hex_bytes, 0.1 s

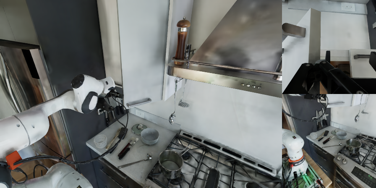R -153 413 815, 37 58 73, -88 -3 47, 70. Camera 988, 0 44 90, 100 0 0

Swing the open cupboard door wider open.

8297887C28038097FF34F
